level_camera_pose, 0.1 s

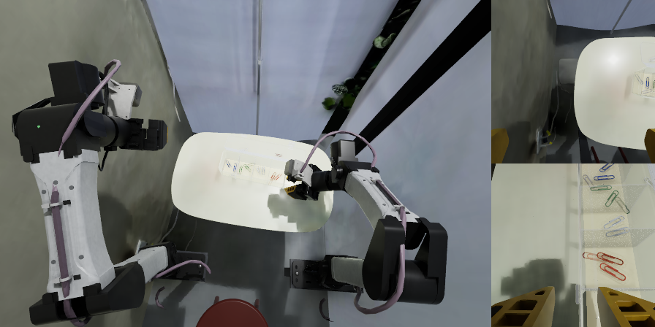R 142 738 235, -72 68 14, 22 3 98, 29. L -242 506 284, 4 88 47, 100 -1 -7, 94. Camera 817, 1 92 38, 100 -1 0
R535685309428568514522503598029 L440627321504588547600499493094

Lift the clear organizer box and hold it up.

R537687309429569513520503598028
